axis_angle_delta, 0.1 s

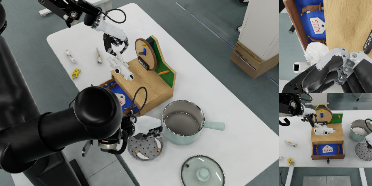R 367 -258 118, -5 24 -97, 96 28 2, 19, tips -66 136 178, -68 171 195, -65 125 143, -84 131 130, -103 137 119. L 452 69 223, -11 -50 -86, 99 -2 -11, 16, tips 38 116 194, 42 167 209, 45 124 154, 66 127 145, 87 134 139. Camera 105 -620 998, 32 50 -81, 84 -55 0

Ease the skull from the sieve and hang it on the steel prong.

right position: -0.5 -1.0 -2.6; rotation: -0.04 0.36 -0.93 1.7; gripper: 0.0; thumb: 0.0 0.0 0.0; index: 0.0 -0.1 0.0
left gripper: 0.0; thumb: 0.0 0.0 0.0
